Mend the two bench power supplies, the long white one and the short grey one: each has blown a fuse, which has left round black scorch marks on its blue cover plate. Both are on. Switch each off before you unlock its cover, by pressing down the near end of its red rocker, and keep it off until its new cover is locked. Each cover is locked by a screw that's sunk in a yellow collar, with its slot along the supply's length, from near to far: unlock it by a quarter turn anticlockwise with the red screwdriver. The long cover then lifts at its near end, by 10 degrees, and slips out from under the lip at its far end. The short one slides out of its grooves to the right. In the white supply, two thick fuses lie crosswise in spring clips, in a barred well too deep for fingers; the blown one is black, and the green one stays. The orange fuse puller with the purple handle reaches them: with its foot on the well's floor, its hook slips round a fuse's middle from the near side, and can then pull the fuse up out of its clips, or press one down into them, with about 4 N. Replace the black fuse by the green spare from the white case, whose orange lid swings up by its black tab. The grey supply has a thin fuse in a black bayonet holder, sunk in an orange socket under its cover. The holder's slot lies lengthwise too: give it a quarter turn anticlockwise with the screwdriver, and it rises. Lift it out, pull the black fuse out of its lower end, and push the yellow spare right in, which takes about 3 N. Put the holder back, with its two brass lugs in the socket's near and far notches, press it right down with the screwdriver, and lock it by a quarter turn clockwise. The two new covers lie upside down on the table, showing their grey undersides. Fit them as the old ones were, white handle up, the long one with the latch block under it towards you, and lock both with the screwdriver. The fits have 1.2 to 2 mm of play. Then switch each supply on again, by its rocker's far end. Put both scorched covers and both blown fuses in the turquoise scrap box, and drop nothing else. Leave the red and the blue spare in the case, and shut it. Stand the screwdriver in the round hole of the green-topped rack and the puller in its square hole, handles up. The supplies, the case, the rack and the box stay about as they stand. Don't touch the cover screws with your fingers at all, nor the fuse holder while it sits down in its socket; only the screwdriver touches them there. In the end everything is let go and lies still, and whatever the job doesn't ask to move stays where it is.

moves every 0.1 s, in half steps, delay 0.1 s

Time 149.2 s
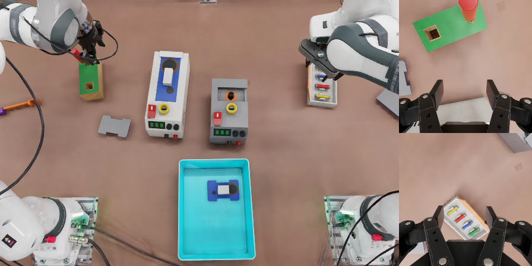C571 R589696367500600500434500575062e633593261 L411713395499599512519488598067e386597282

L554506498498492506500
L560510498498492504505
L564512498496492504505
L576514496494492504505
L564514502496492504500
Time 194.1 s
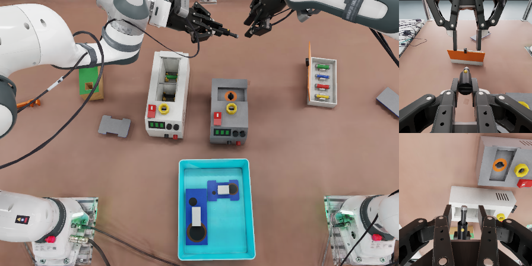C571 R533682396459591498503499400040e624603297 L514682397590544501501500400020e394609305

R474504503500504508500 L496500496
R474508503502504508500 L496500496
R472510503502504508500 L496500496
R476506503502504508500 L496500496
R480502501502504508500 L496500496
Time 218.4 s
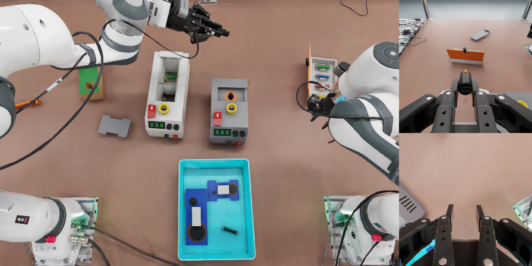C571 R589703328499600499578500438034e634604222 L513682396590545500500500400020e394609304

R536524579502534498500
R540530581500536498500
R542534585500538498500
R538530579500532496500
R540536583500534496500
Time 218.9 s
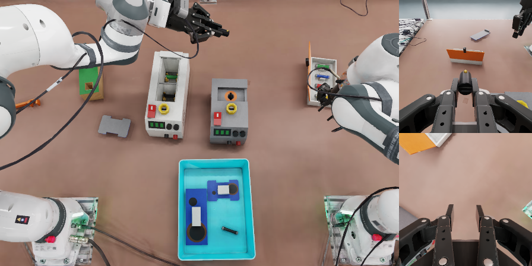C571 R599710339499600499559500420034e629600231 L513682396590545500500500400020e394609304

R539542587502536498500
R534538583502532498500
R536544585500534498500
R535548587500536498500
R531544587500532498500
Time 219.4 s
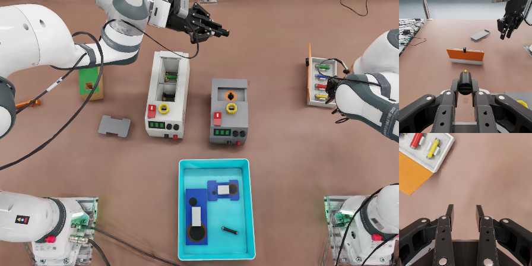C571 R608718348499600500539500408034e626597243 L513682396590545500500500400020e394609304

R531550591500534498500
R533554593500536498500
R529552589500534498500
R531556591500534500500
R533558595500536502500
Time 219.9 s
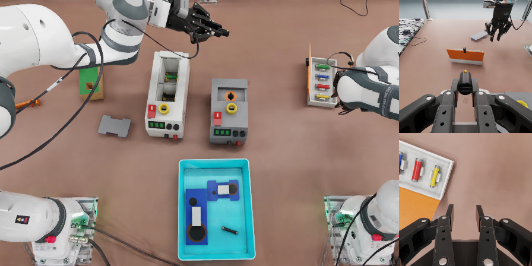C571 R616726357501600500517500401034e627594259 L513682396590545500500500400020e394609304

R531556591500532502500
R531562593500532502500
R529568591500532502500
R525568589502532502500
R518570577502524502500
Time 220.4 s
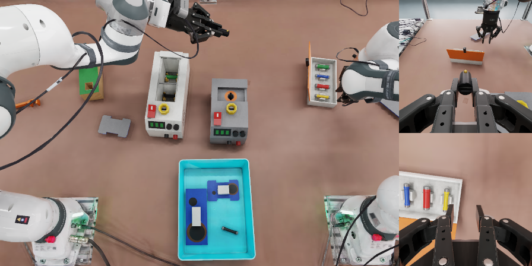C571 R624735366501600499497499400034e632595275 L513682396590545500500500400020e394609304

R510568564502516504500
R506564554502510502500
R505556548502508502500
R503548544502506502500
R501536540
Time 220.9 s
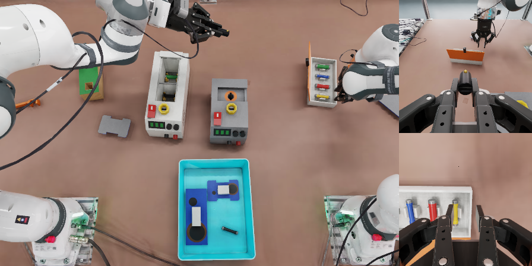C571 R626744371500600498487498401034e639597287 L513682396590545500500500400020e394609304

R499532538
R499532536
R497534534
R497536534
R495538534
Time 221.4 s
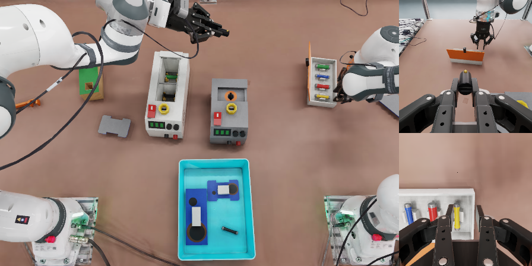C571 R627747371499600498486498401034e641599291 L513682396590545500500500400020e394609304

R495534534
R493528534
R493522532
R493520532
R495518532
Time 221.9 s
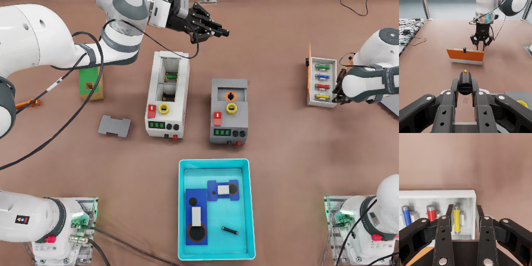C571 R627749372499600499486498401034e642600294 L513682396590545500500500400020e394609304

R493518526
R496518516
R496514508
R500506502
hold
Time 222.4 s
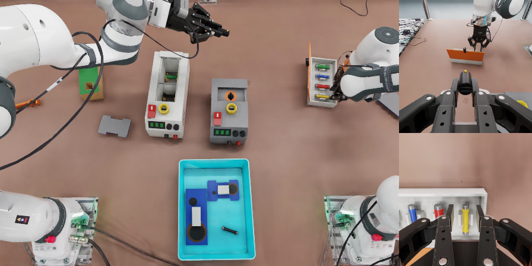C571 R626752376499600499486499401034e643602297 L513682396590545500500500400020e394609304

R502494498
R502492496
R502492496
R502492496
R502492496
R502492496
R502492496
R502494496
R502494496
R500496494
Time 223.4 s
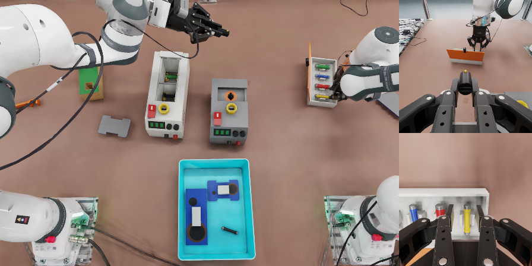C571 R626752376499600500486500401034e643602298 L513682396590545500500500400020e394609304

R500498492
R500500492
R500502492
R500500494
hold
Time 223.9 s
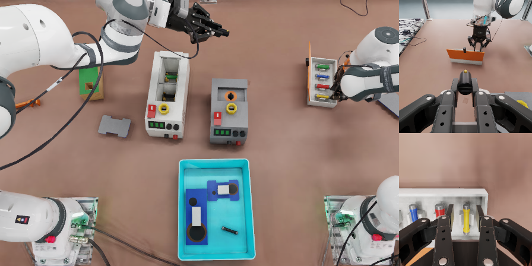C571 R626752376499600500486500401034e643602297 L513682396590545500500500400020e394609304

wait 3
R500508500
R498514500
R498522500
R498528502
R498532504
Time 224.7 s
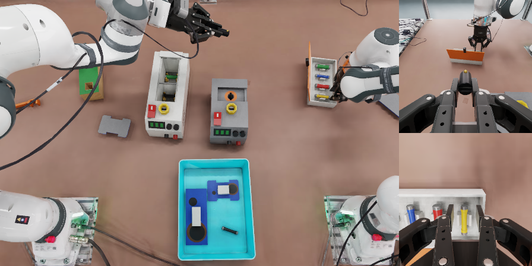C571 R626752375500600499486499401034e643602297 L513682396590545500500500400020e394609304

R498536508
R498536510
R496540512
R496542514
R496540514
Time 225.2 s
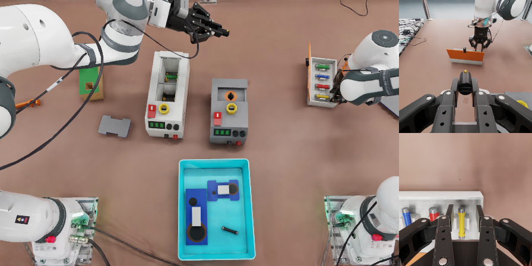C571 R626754374501600499486499401034e643602298 L513682396590545500500500400020e394609304

R496538514
R496538514
R496540514
R496540514
R496540514
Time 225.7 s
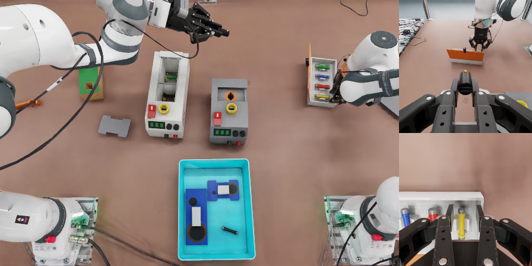C571 R626754374502600499487499401034e643602299 L513682396590545500500500400020e394609304

R496540514
R496540514
R496540514
R496540514
R496540514502500504466
R496540514502500504466
R496540514502500504468
R496536512500500506483
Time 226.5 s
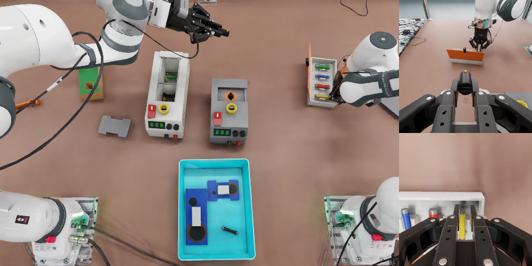C571 R627755374502600500487500401001e643603299 L513682396590545500500500400020e394609304

R494528510
R494520510
R492514506
R490514502
R490514500
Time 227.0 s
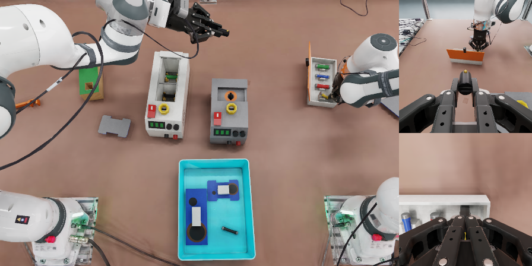C571 R627757375500600501486501401000e644604302 L513682396590545500500500400020e394609304

R490514500
R490512500
R490514500
R490514500
R490514500
R490514500
R490514500
R490512500
R490514500
R490514500
R490514500
R490512500498498502536
R490512500498498502536
R488514500498498502535
R490512502498498502523
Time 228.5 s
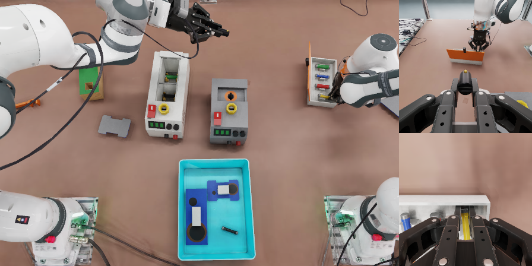C571 R627759375500600500486500401026e644604302 L513682396590545500500500400020e394609304

R494504504500498500510
hold
R504496500
R504494500
R504494500
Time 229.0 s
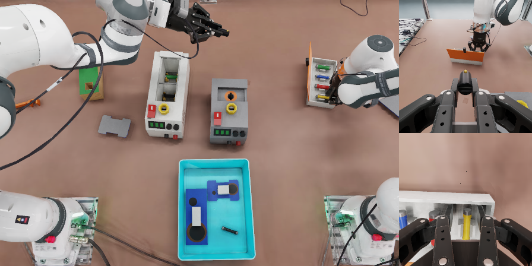C571 R626760376499600500487500401036e645605304 L513682396590545500500500400020e394609304

R504494500
R504494500
R502494500
R502478498
R502464498
R502450496
R500440494
R498448490
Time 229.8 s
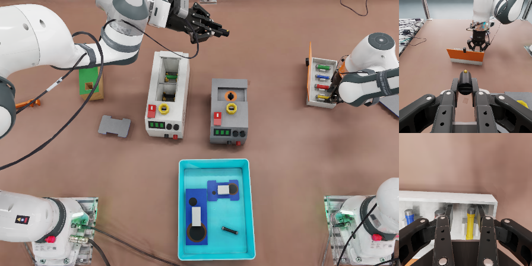C571 R626756377501600501486501401036e644604302 L513682396590545500500500400020e394609304

R498464488
R500478484
R501490482496498504500
R501494482496498506500
R501494482496498506500
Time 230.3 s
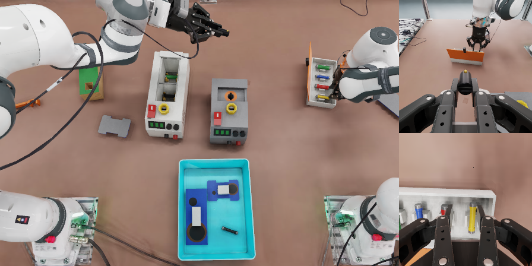C571 R626753377501600501486501401036e642602299 L513682396590545500500500400020e394609304

R500492484
R502492488
R502494492
R500496496
R500498498
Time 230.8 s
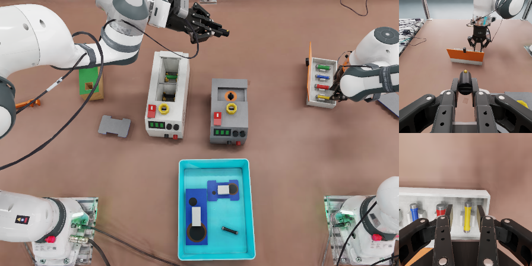C571 R626752376500600500487500401036e643602297 L513682396590545500500500400020e394609304

hold
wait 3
R502502500500504500500
R504504496500506500500
R504510496
R504518496
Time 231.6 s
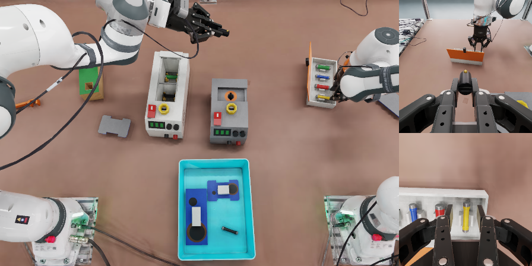C571 R626752375499600499486499401036e642601297 L513682396590545500500500400020e394609304

R502522500
R502528502
R500532506
R498536508
R496536512
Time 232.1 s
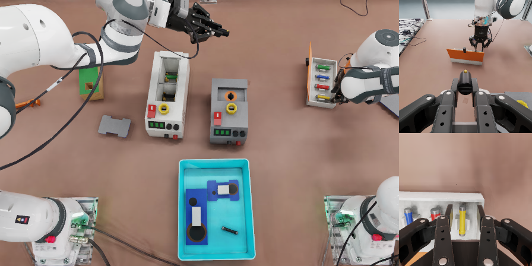C571 R627753373499600498485498401036e643602297 L513682396590545500500500400020e394609304

R494538512
R492538514
R492538514
R492536514
R492536514
